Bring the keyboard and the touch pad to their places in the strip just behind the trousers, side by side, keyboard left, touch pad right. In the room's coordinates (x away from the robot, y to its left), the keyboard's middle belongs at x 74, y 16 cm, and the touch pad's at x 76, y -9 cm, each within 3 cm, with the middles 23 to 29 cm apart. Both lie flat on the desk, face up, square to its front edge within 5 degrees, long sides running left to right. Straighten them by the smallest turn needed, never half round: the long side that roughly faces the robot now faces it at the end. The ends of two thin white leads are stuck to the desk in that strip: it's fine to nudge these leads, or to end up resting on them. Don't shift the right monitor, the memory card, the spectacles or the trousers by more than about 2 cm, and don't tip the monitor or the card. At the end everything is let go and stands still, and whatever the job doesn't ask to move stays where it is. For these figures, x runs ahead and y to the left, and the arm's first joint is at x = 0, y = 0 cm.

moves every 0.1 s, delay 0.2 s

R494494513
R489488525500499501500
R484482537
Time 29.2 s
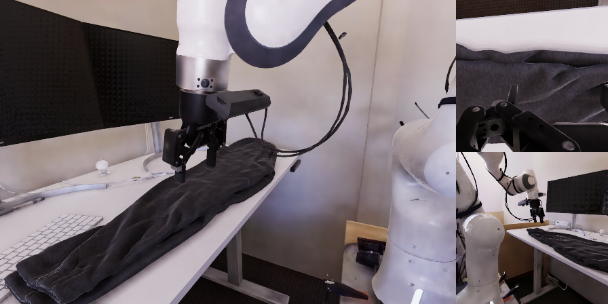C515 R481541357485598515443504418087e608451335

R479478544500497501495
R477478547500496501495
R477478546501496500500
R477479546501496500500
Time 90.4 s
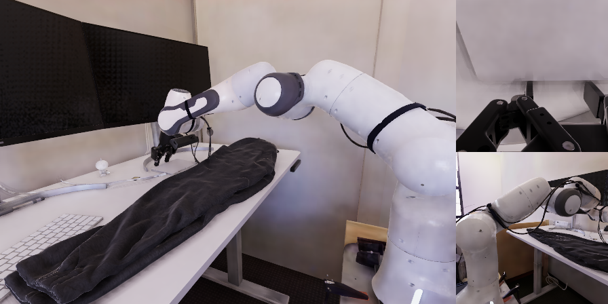C515 R421575491463590522449500414058e539505403

R501499499
R501499499
R501499499
R501499499
R501499499
R501499499
R501499499
R501499499
R501499499
R501499499
R501499499
R501499499
hold
R501500499
R502501499
R502501498
R505501496
R509500494
R512499493
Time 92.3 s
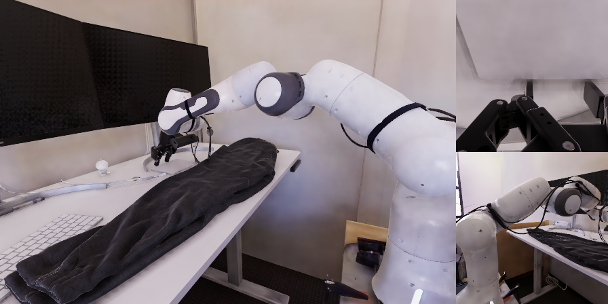C515 R421574491463590522449500414058e539504403

R514499492
R515499490
R516499489
R515500488
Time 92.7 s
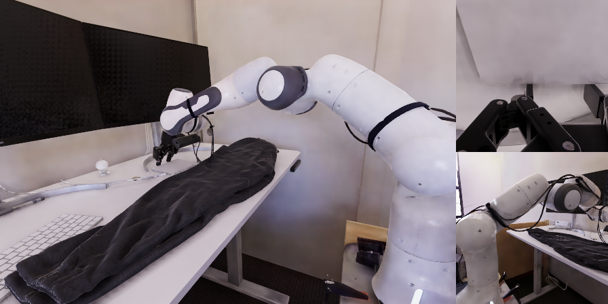C515 R423574490463590522449500414058e541500403

R514500488
R512501489
R511501490
R510501490
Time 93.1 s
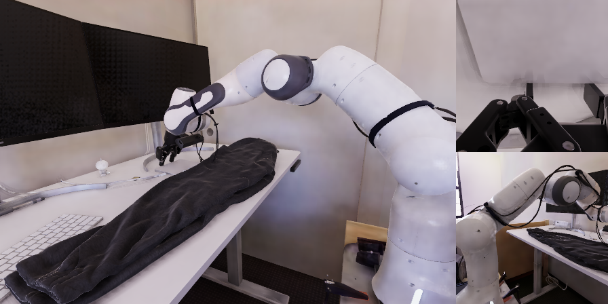C515 R427574488463590523449501414058e543494402

R509501491
R506500492
R503500494
R501500495
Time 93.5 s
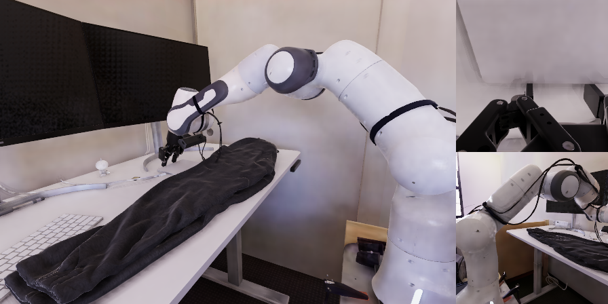C515 R430574487464590523449501414058e545491401

R499500496
R498500497
R498500497
R498500498
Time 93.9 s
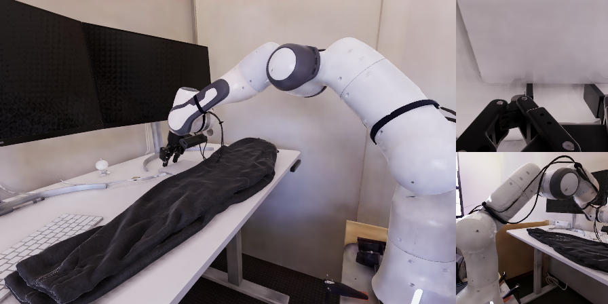C515 R431574486464590522449501414058e546489401

R498499499
hold
hold
R499489504500500500489
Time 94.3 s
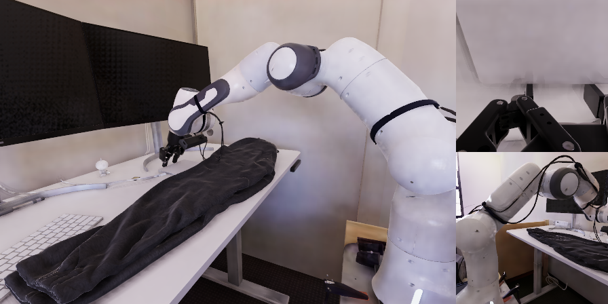C515 R431575485463590522449500414058e546489401

R499479508500499500489
R511478514499498500478
R523482518497496499487
R535491521496494498476
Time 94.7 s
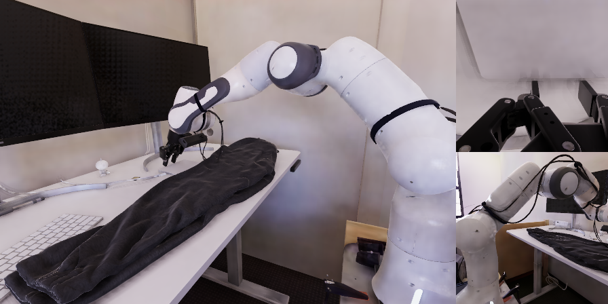C515 R431572486462590522449499414047e547488401

R542498522495493498485
R545502520494493498477
R544503516494493498483
R532502509495494498491
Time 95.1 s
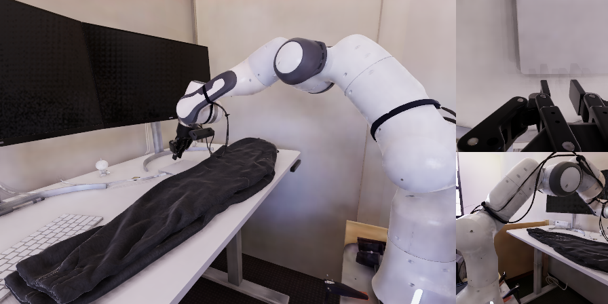C515 R440568493461590518451496413024e552486404

R527501506496494498488
R522502503497494498489
R521502503497494498491
R519502503497495498500
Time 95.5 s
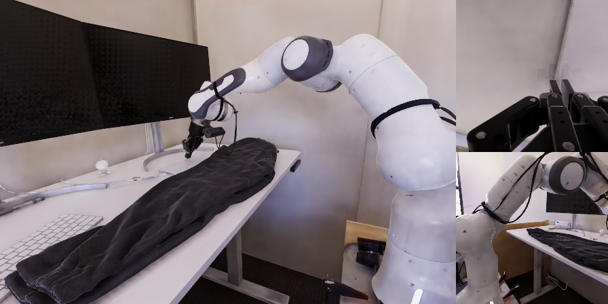C515 R450569498461591513455493411004e558485407

R514504502498496498500
R508507500498497499500
R504506498499497499500
R502507498
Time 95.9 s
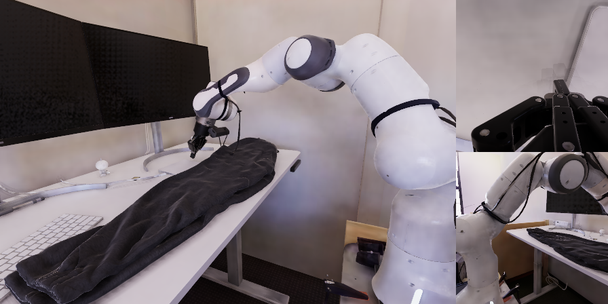C515 R455570500461591510457492410000e560485408

R501508499
R501507501
R500508502
R500508503
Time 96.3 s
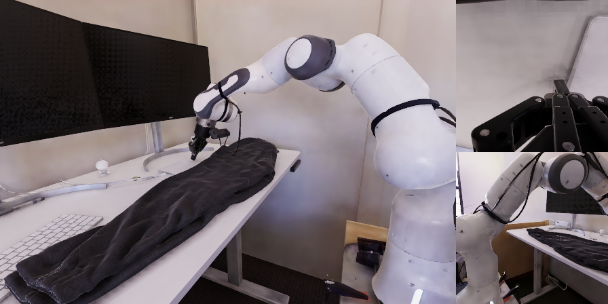C515 R456572498461592509458491410000e561485409

R499508504
R499506505
R499504506
R499504506
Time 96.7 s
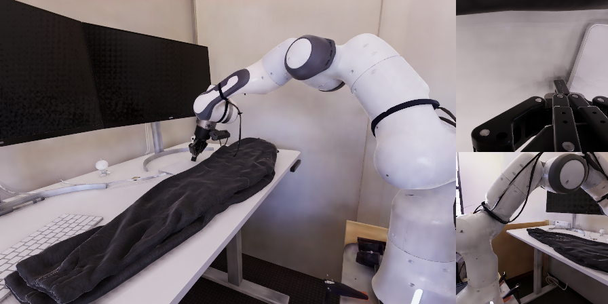C515 R456574497462592508458491410000e561485409

R499504506
R499504506
R499504506
R499504505
R498504504
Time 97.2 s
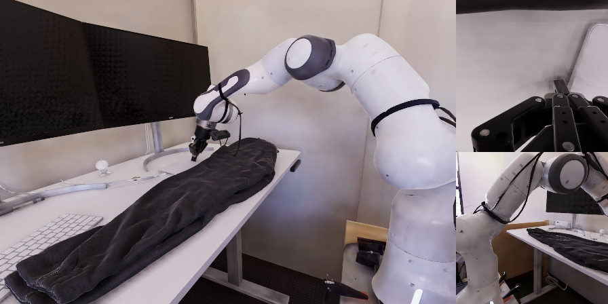C515 R456574498462592508459491409000e561485409

R498504503
R498504503
R498504503
R499504502
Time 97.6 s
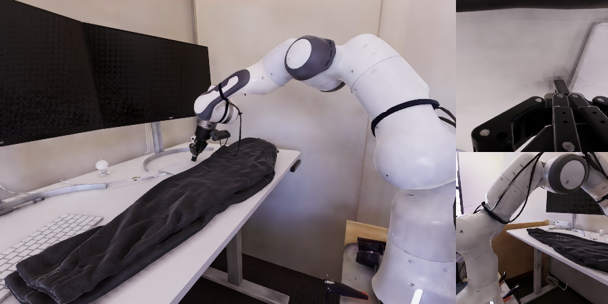C515 R456574498461592509459491409000e561485409

R499504500
R500504499
R500504498
R500504498
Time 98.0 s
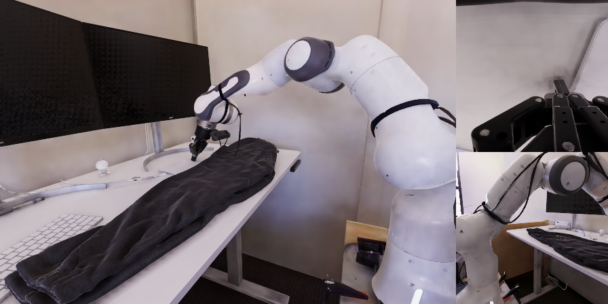C515 R456574499461591509459491409000e561486409

R500503495
R499502492
R499501490
R499501487
R497501484
R496501480
R495501478
R496501476
R497501474499500498500
R498501472
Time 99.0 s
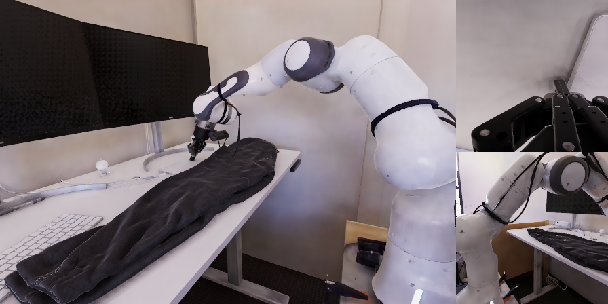C515 R454574498460591509460492409000e560486409

R498502471498499498500
R499502471498499498500
R499502471498499498500
R500503471498499498500
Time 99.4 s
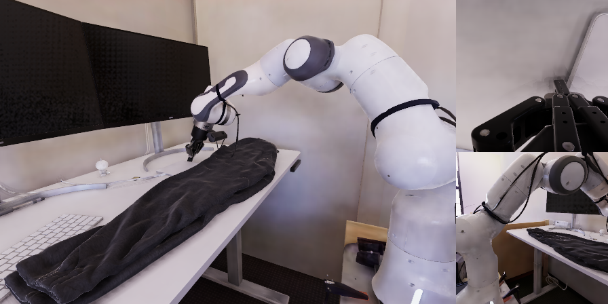C515 R452574495459591509461492408000e559485408

R500503471498499497500
R500504471498499497500
R500504471498499497500
R500505470498498497500
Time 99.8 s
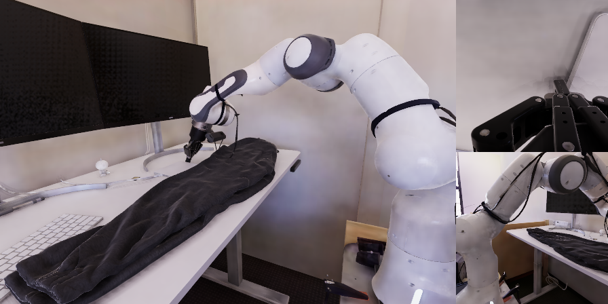C515 R450574493459591508462492408000e559484408

R499505468498498497500
R498506466497498497500
R497507464497498498500
R496507463497498498500
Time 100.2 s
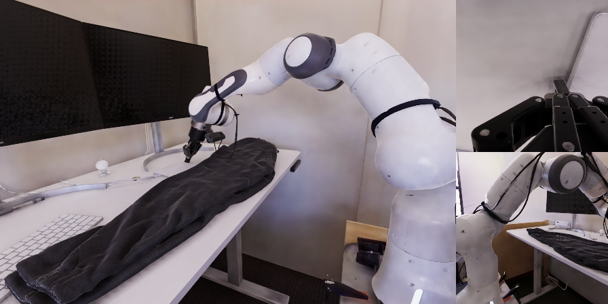C515 R449574492459591508463492407000e559484407

R496508463497498498500
R496508462496498497500
R495509460496497497500
R496509460495497497500
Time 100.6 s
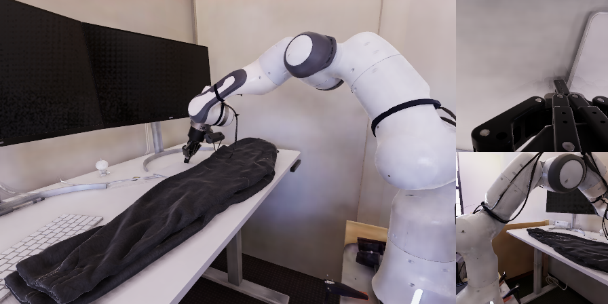C515 R449574491458590509463492407000e559484407

R496509461495498497500
R498509463496498497500
R498509464496498497500
R498509464496498497500
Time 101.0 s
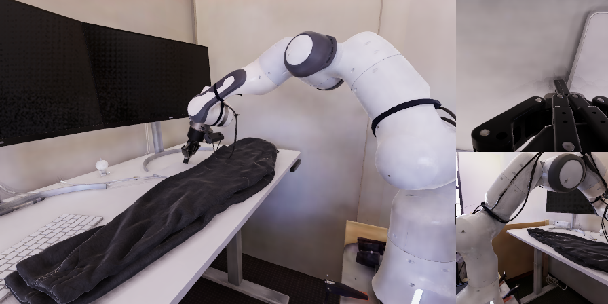C515 R448574490458590509464492407000e559483407

R498509464495498497500
R498509464495498497500
R498509464495498497500
R498509464495498497500
R498508464491498499500
R497507465487498500500
R497506465484498502500
R496505467481498502500
R495505469480497503500
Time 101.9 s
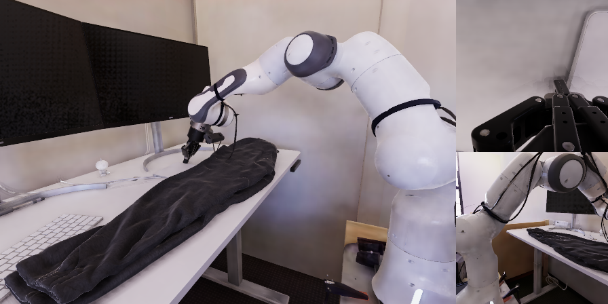C515 R448574489457590506463489408000e560484407

R493504470480497503500
R492502471481497503500
R492500472482497503500
R492497472484496503500
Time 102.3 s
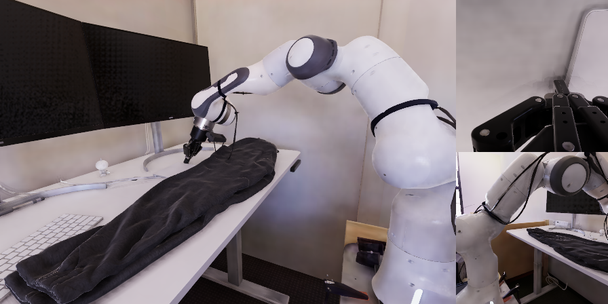C515 R449574488453588495463475411000e562486410

R493494472485496503500
R493490472485496503500
R493486472485496503500
R492481473485496503500
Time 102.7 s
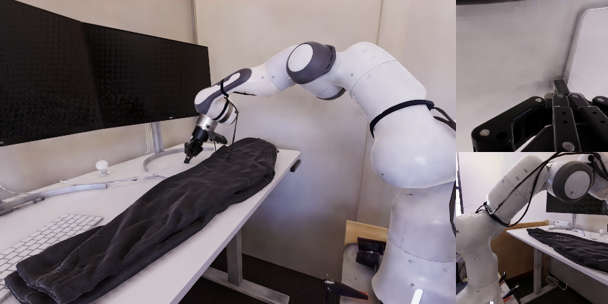C515 R449573488449585486464464414000e563489413

R490477473485496504500
R489478475488496503500
R489480476491496503500
R491485479495497501500
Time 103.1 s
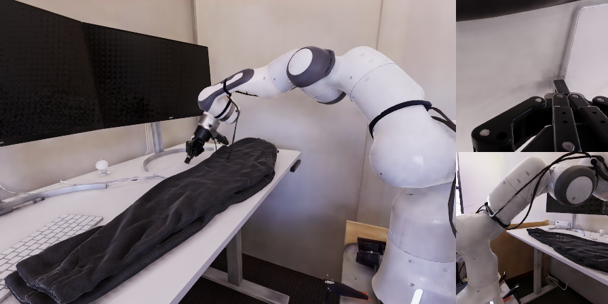C515 R450572486447582476465454418000e564492415

R495489485497498500500
R499489491
R500487493
R501487494
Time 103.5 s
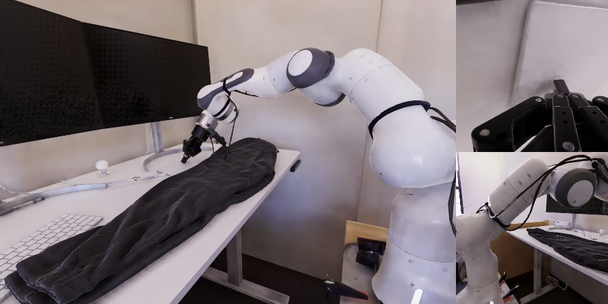C515 R447571482446579471468449420000e564493416

R502489496
R503493497
R503496498
R503499499
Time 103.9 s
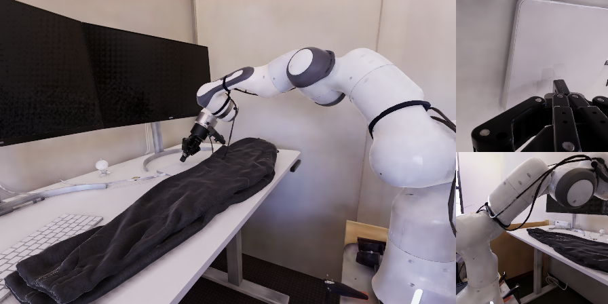C515 R446568481446579470469448420000e563492415

R503501499
R503502499
R503503499
R503503499
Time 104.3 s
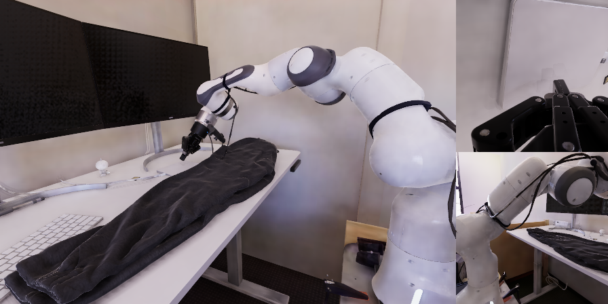C515 R446567481446579470469448420000e564492415

R502502500
hold
hold
hold
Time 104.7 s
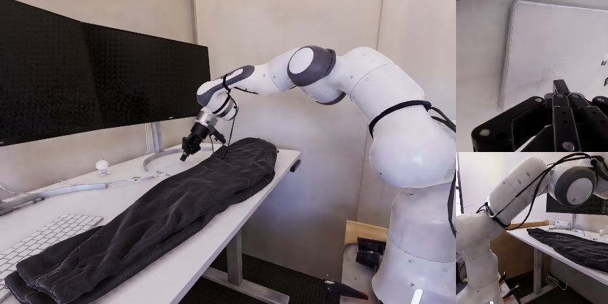C515 R447568481447579469469448421000e564492415

hold
hold
hold
hold
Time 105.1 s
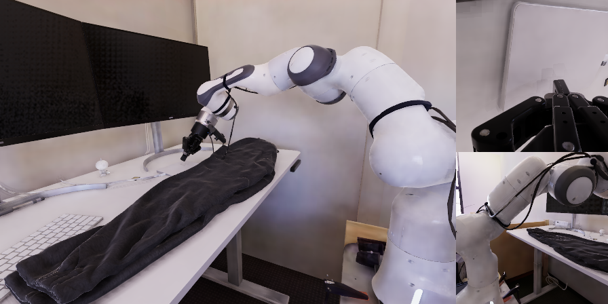C515 R447567481447579470468448420000e564491415

R505502511506503497500
R511503521512505494500
R515504529518508491500
R517504531521508489500
R512503520516506492500
R511503518515505492500
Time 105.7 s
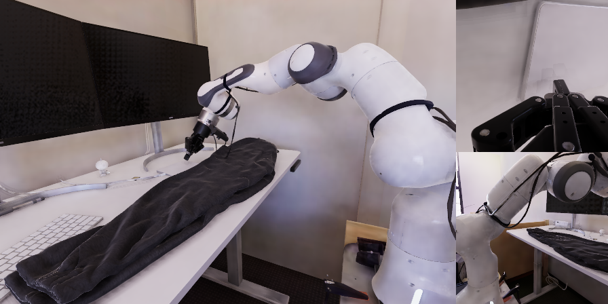C515 R451568487449584480462458418000e564489413

R511504517514505492500
R511505519514505492500
R506504513511504494500
R503506509509503495500
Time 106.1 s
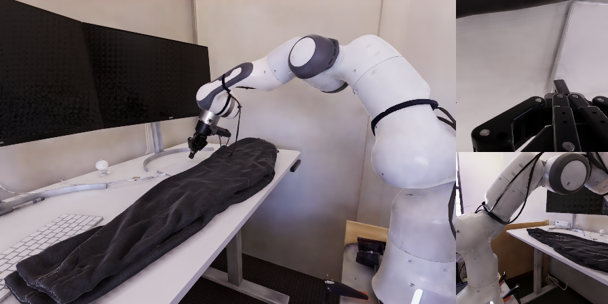C515 R455569494454589496454472415000e563485410

R501508506508502496500
R499509504507501497500
R497510501505500497500
R496511499504500498500
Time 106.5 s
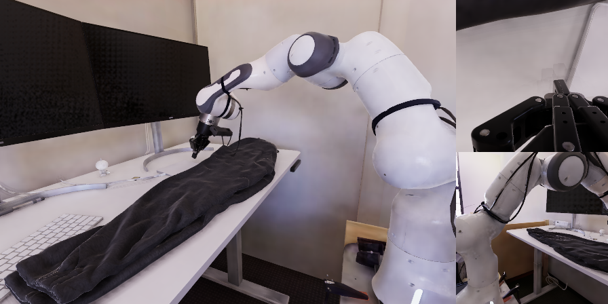C515 R457570497458591504450481415000e563483408

R495508499503500498500
R494509499503500498500
R494509499503499498500
R493508499503499499500
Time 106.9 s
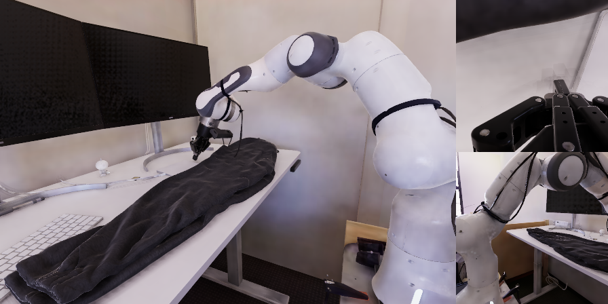C515 R458572497459591506450483415000e562483408

R493507499503499499500
R493505500
R493504500
R493504500
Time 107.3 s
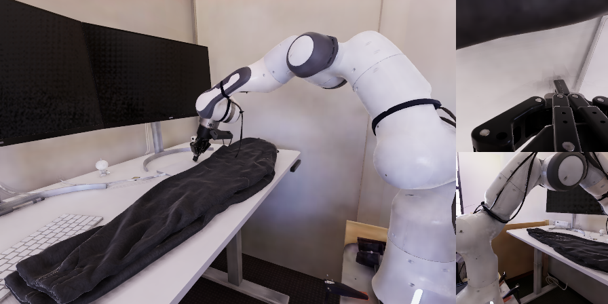C515 R458573497460591506449484415000e562483408

R493504500
R493504500
R495504500
R497503501
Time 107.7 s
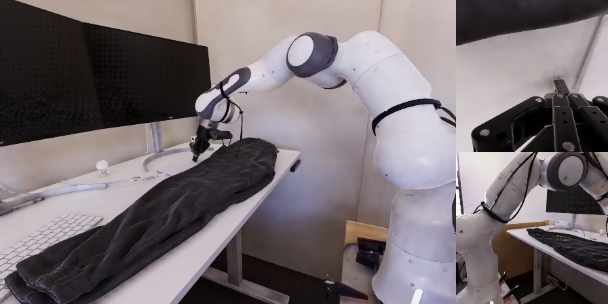C515 R457573497460591508450485415000e562483408

R498503502
R499502503
R499502502
R499502502
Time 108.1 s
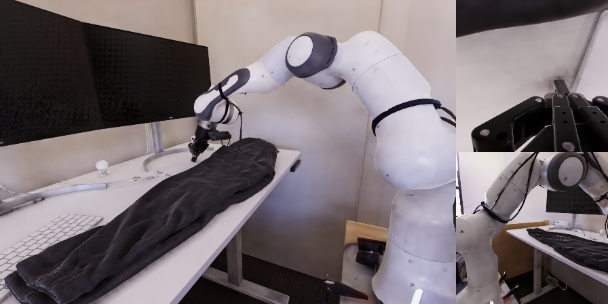C515 R456574496460591509450486414000e561483408

R499502502
R499502502
R499502502
R500502501
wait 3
